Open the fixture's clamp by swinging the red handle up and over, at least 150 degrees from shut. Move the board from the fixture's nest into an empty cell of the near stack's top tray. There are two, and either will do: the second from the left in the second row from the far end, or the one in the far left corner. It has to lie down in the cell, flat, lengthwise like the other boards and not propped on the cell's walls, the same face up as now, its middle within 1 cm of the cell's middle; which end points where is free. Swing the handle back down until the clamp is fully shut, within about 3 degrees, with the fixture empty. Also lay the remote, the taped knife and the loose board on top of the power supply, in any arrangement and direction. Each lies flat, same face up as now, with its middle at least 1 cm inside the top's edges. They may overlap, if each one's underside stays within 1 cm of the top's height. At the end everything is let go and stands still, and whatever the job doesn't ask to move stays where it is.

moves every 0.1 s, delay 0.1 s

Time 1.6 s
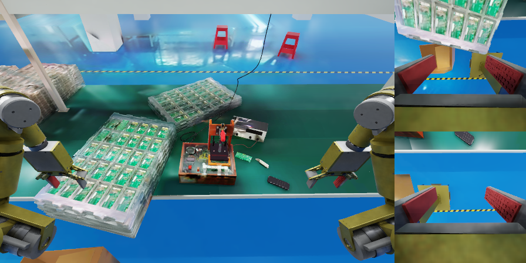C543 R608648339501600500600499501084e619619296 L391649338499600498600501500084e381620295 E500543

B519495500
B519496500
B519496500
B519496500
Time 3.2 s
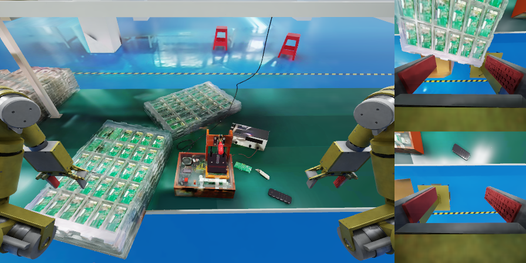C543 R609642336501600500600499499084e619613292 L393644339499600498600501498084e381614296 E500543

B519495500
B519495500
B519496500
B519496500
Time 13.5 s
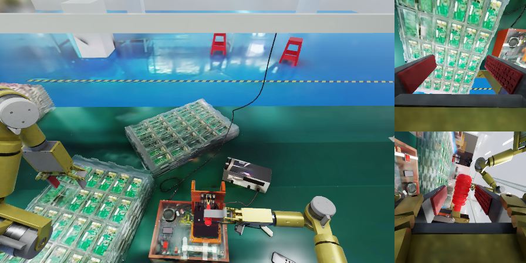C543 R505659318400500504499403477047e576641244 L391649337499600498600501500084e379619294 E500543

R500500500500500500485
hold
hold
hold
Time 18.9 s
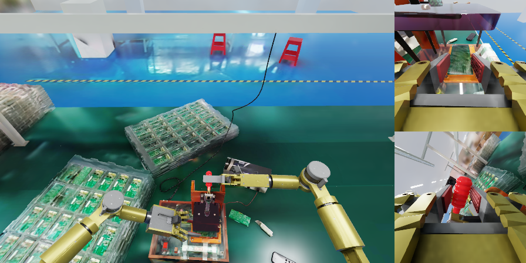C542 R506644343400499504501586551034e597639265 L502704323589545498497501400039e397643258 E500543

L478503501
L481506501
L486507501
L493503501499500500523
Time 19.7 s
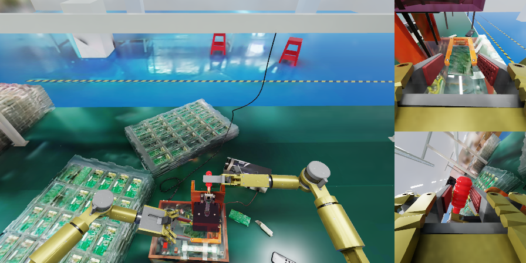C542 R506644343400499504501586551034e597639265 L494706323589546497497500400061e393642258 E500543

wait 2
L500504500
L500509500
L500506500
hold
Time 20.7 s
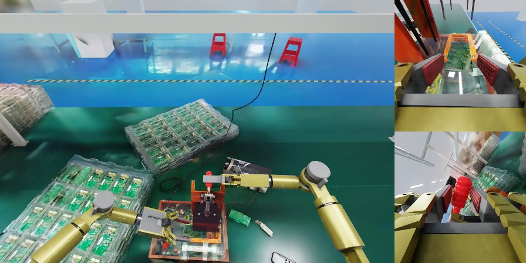C542 R506644343400499504501586551034e597639265 L493709323589546497496500400056e393642258 E500543

L500500500500500500485
L500500500500500500495
L500500500500500500495
L500500500500500500495
L500500500500500500505
hold
L498492500
L496485500
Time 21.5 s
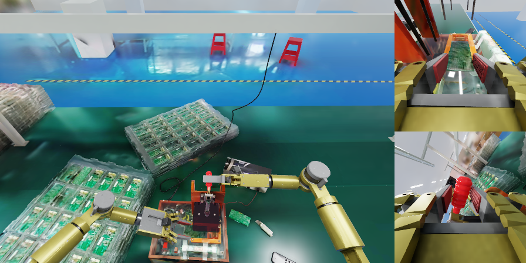C542 R506644343400499504501586551034e598639265 L493707324589545497497501400045e391642258 E500543

R500499499504500500500 L481483500
R500498498507500499500e512501499 L467482501
R500495496514500499500e514502496 L456479502500497500500
R501494492520500499500 L450476502500494500500
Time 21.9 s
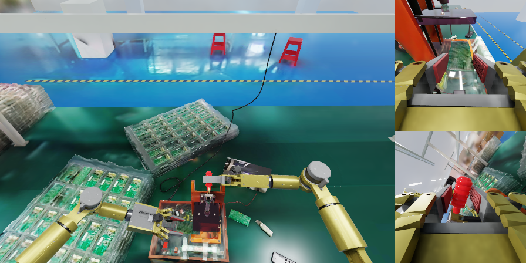C542 R506642342400500503502579561035e599640264 L481698324589545499498501400045e384642252 E500543

R500492489526500499500 L447471502500488500500
R500492485532500498500 L446467502500483501500
R500493482537500498500 L443469500500481501500
R499495479540500498500e507506479 L442473501499480501500e493495446
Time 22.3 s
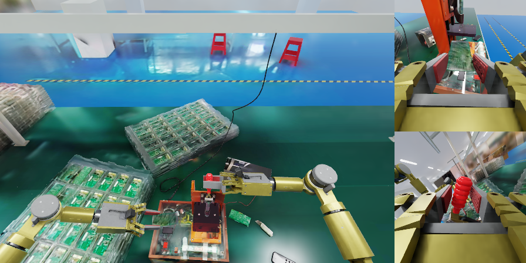C543 R506639336400500503503541591035e601642258 L457684326587545519522500402045e374641234 E500543

R499499478540501498500e508506477 L438483504498479502500e501494451
R500503477540500498500 L437491507498478502500
R499507478540500498500 L434500507497478503500
R499510479540500498500 L434504508496478503500
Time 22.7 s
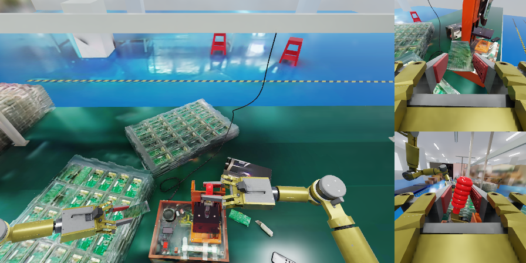C543 R505639326400500503503477597035e602644249 L429679329575549545552498415045e374638215 E500543

R499513480540500498500 L434506508496478503500
R499515483540500498500 L434507508497478504500e522499482
R500518486539500498500e506501485 L435507508497478504500e536506494
R500520488539500499500e507501488 L435504510497478503500
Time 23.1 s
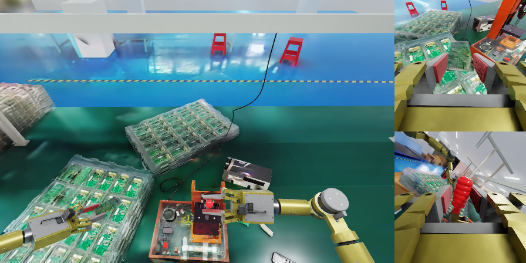C543 R505645319400500503502423564035e602645241 L401682332554555564578498437045e381637207 E500543

R500522491540500498500 L436504511497478502500e523505505
R500522496539501498500 L436504510497478503500
R500521499535500499500 L442504508497480503500
R500520501532500499500 L447504507497482503500
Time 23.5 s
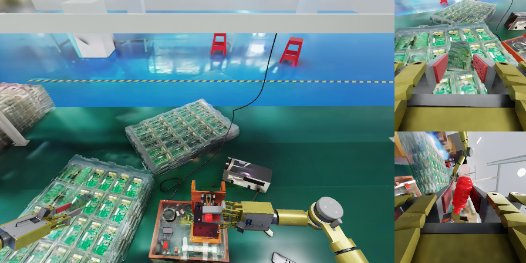C543 R505654316400500503500400507034e603645239 L373684337528561574594499465045e391639210 E500543

R500515503526500499500 L464502506498488502500
R501512504520500499500 L478501504499493501500e511504513
R501508503514500499500e507500504 L491500502500497500500e511504511
R500505502508500499500e508500503 L498499502
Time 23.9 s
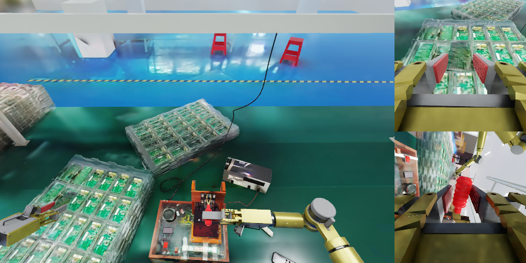C543 R505659318400499504500403475034e603645241 L361685339517563576598500478045e394641213 E500543

R500503501505500500500
hold
R500501500501500499507
hold
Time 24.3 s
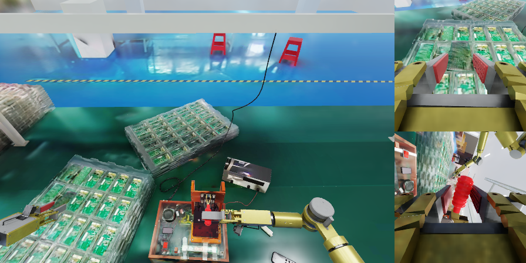C543 R505659318400499503500404471035e604645242 L361685339517563576598500479045e395641214 E500543

hold
hold
hold
R500499500497500500516 L495501505
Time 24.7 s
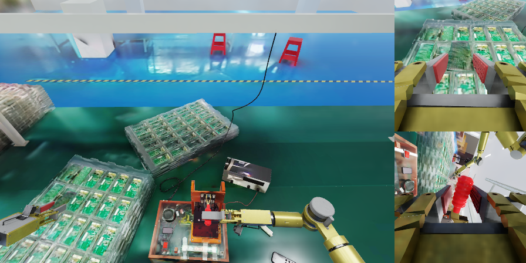C543 R505659318400499503500404471035e604645242 L361685339517563576598500478045e394641215 E500543

R500498499494500500516 L489503510
R500499499496500500512 L479505519
L472506525500501500500
R509500500 L479510521
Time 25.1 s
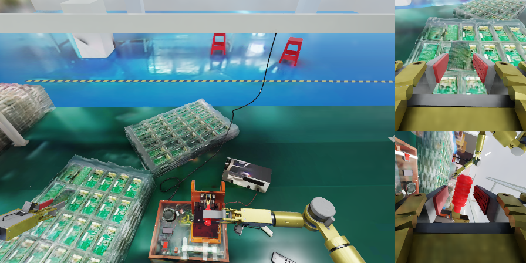C542 R505659318400500504499403475050e605645241 L353688345518563576597500478045e389642220 E500543

R517500500 L486512516e491501520
R530501499 L495512512e500502515
R542502499 L500512508
R543514506504499493514 L502510505
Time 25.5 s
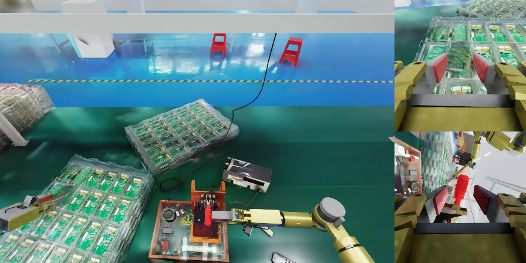C542 R517659317400500504500403475050e611644242 L350693351517563576597500478045e384642227 E500543

R541526512509498487514 L502507503
R535540521516496481511 L501503502
R528551528521494476500
R527553530522493474500 L500500500500501500514
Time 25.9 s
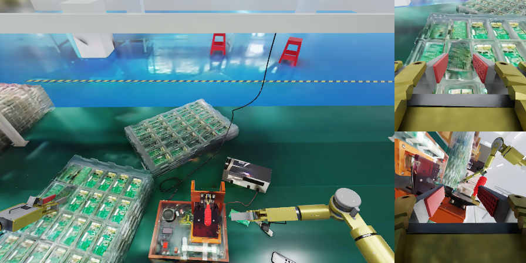C542 R533676325404527501476415453063e620641249 L350695352517563576597500478045e384642228 E500543

R526552530522493474500 L500500500500501500511
R526553530522494474500 L499495500500500500509
R526554529522494474500 L500489500
R525553529522493474500 L499483498
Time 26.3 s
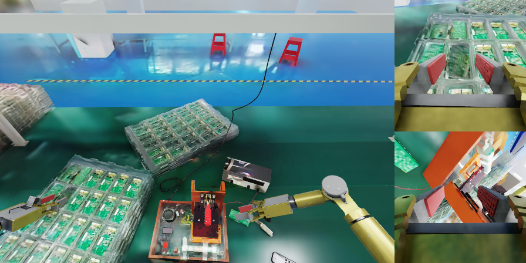C542 R544701338422562507455451425063e623639257 L351693352518563576597500477055e384642228 E500543

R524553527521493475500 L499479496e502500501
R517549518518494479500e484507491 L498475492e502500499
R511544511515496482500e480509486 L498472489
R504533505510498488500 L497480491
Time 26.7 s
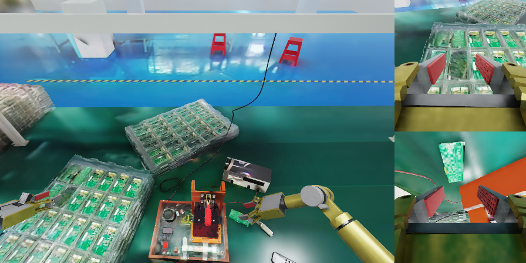C542 R553722349445580523452492413063e620641256 L350682349518563576597500477055e384642227 E500543

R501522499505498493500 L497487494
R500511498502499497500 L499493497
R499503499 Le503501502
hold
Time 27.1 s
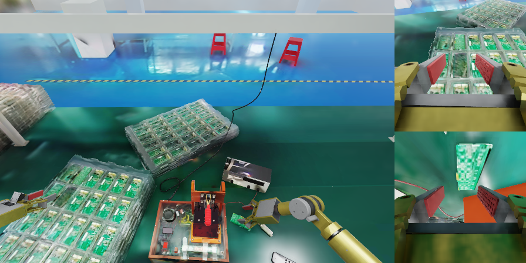C542 R553727348449582526453499412063e617642253 L349679347518563576597500477055e383642226 E500543

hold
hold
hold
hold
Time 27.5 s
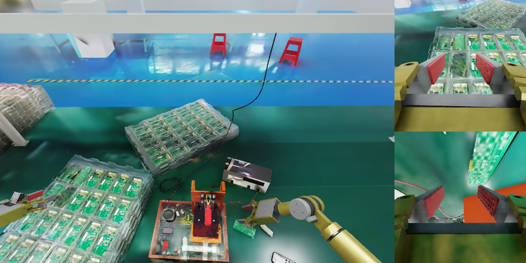C542 R553727348449582526453499412063e617642252 L349679347518563576597500477055e384642227 E500543

R502500494
R504500488
R507500477
R509500469500501500500
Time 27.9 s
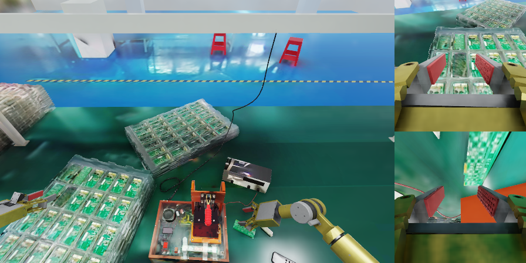C542 R554727343449582526454500411063e618643247 L349679347518563576597500477055e384642227 E500543

R508501474
R506501482
R503501491
Re496501497
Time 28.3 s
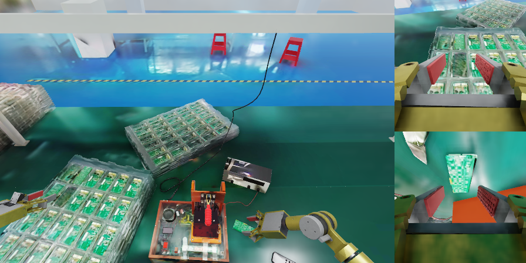C542 R556727335449582527453499412063e620643239 L349679347518563576597500477055e384642227 E500543

hold
hold
hold
hold
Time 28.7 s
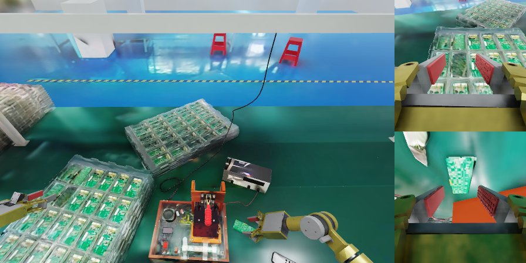C542 R557727335450582527453500412063e620643238 L349679347518563576597500477055e384642227 E500543

R504503498
R508507496
R508510495
R507512496
R504511498
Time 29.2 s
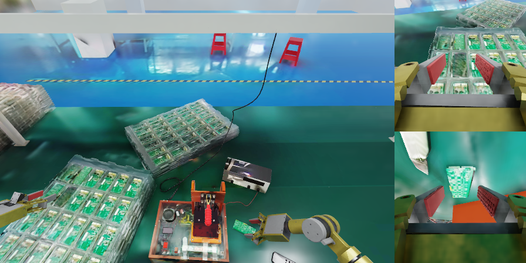C542 R559731333449582527453500412063e621643237 L349679347518563576597500477055e384642227 E500543

R501510499
R500505500500501500477
R500501500499501500477
R500500500500500500484
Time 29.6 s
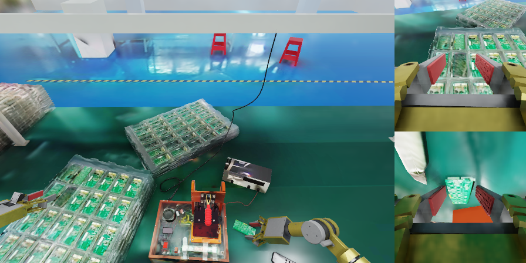C542 R560734333450582527452500412045e621643237 L349679347518563576597500477055e384642227 E500543

R499500500500500500495
R500500500500500500495
R500500501500500500495
R500500500500500500505
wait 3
R500492500
R500485500500502500500
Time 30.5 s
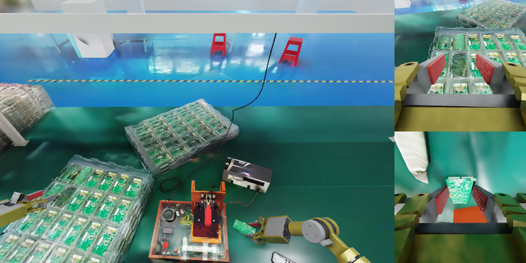C542 R560733333450582527452499412045e621643236 L349679347518563576597500477055e384642227 E500543

R500470501500504500500
R500457500500505500500
R497451511501509501500
R496451521501513501500
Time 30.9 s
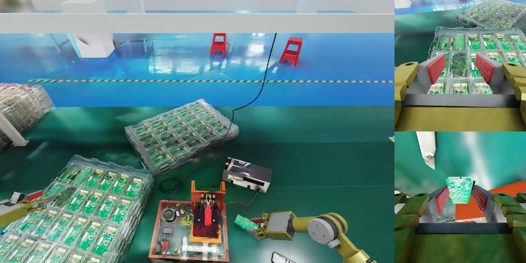C543 R560717334453583531444499417045e616644235 L349679347518563576597500477055e384642227 E500543

R493464539500519500500e451507512
R490477555500524500500e439506524
R486481561501525501500
R488484561501525500500
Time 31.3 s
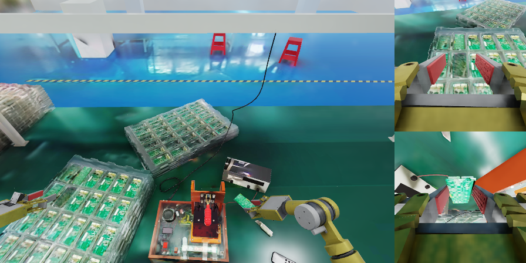C543 R558705356467583545419499442045e598645242 L349679347518563576597500477055e384642227 E500543

R488485561501524501500
R487486562501523501500e469486546
R491493562500521500500e483483551
R492500561500517499500
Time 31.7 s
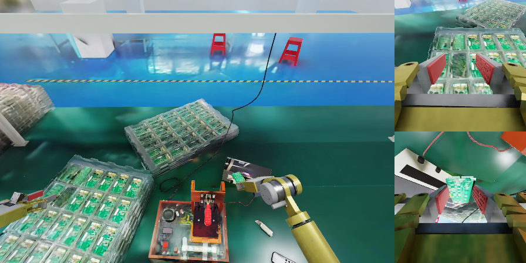C542 R554701382485583554403499475046e582639260 L349679347518563576597500477055e384642227 E500543

R494501555500513499500
R495505545500510500500e501476547
R496507530500506500500e511484535
R500505519500503499500
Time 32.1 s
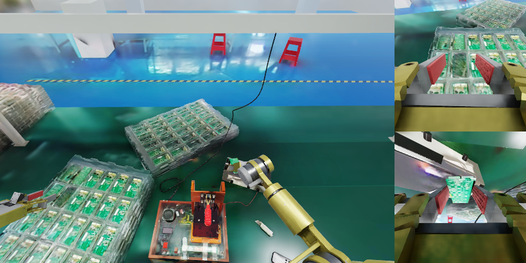C542 R552703402494582556400499491046e579631278 L349679347518563576597500477055e384642227 E500543

R501507512
R500511505e513497511
R500505502e513499507
hold
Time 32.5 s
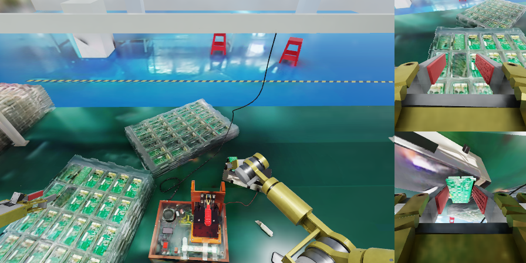C542 R553707405496583556400499493046e582628284 L349679347518563576597500477055e384642227 E500543

hold
hold
R500500500500500500514
R500500500500500500514
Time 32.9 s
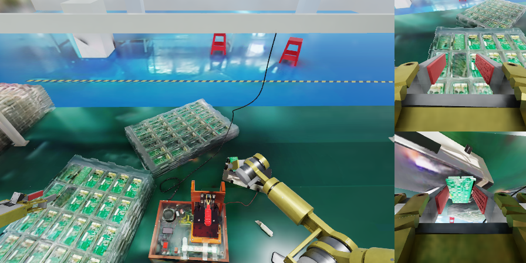C542 R552707405496583556400499493047e583628284 L349679347518563576597500477055e384642227 E500543

R500500500500500500511
hold
hold
hold
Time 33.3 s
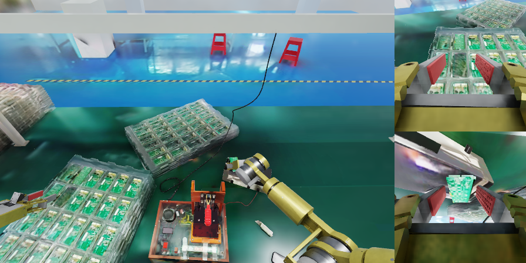C542 R552707405496583556400499493058e583629283 L349679347518563576597500477055e384642227 E500543

hold
R500494497
R500487494
R504481486500498500490
R507479476500496500490e529515486
R514490462499491500493e546521477
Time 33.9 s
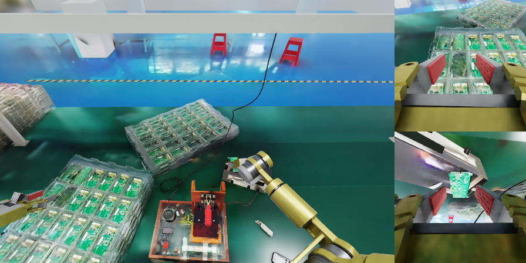C542 R553698399494583556400499490046e588633278 L349679347518563576597500477055e384642227 E500543

R523500453499486498500
R527509446498486498500
R526507445498486499500
R526508445498485499500
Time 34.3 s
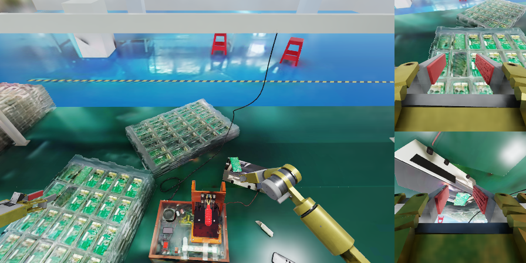C542 R563699377483584551405501468046e608640263 L349679347518563576597500477055e384642227 E500543

R528510446498485499500
R527515446498487499500
R527523447497488499500e534498457
R524531450497490499500e527496457
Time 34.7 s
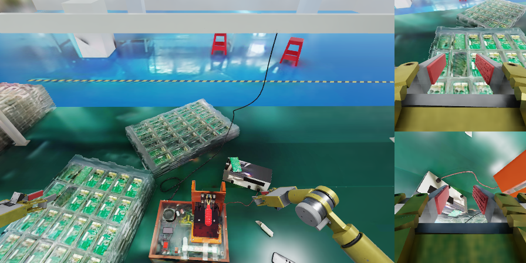C542 R573705354473586544415500448046e626641246 L349679347518563576597500477055e384642227 E500543

R521535453498492499500
R518534460498493499500
R515533465498495499500
R511524476499497499500
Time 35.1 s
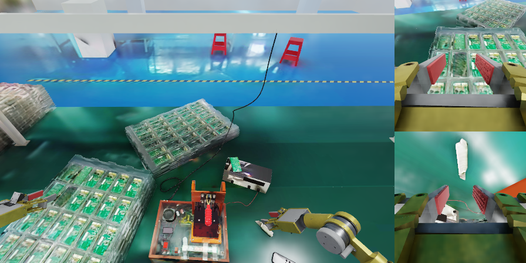C542 R580719337469587539421500439046e635638233 L349679347518563576597500477055e384642227 E500543

R507515485499498500500
R503507493
Re496502497
Re495502497
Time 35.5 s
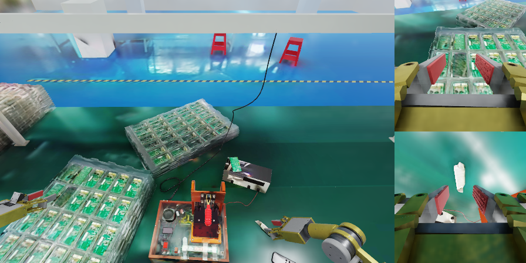C542 R582723334469587538422499438046e637637229 L349679347518563576597500477055e384642227 E500543

hold
hold
hold
R498508503500496500500
R496516505500492500500
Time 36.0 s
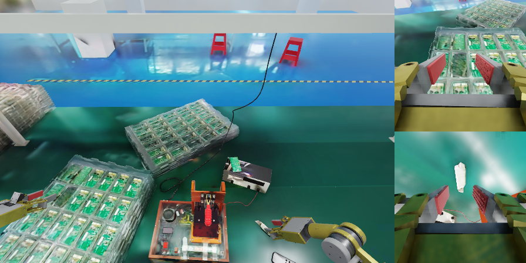C542 R581725333467587537423499436046e637637230 L349679347518563576597500477055e384642227 E500543

R498517505500493499500
R498517505500495499500
R498515503
R500512502
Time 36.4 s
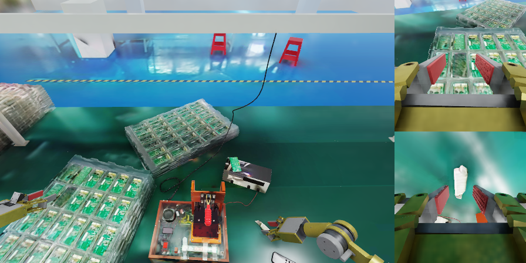C542 R581732335466587534429499430046e638637235 L349679347518563576597500477055e384642227 E500543

R500506500500500500468
R500501500500500500468
R500500500500500500478
R500500500500500500494
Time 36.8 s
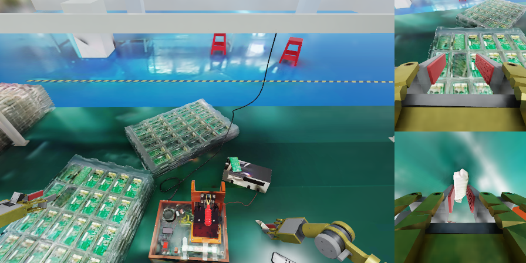C542 R581733335466587534429499430022e638637236 L349679347518563576597500477055e384642227 E500543

R500500500500500500494
R500500500500500500494
R500500500500500500504
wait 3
R499493501
R499486502500501500500
R499473504501503500500
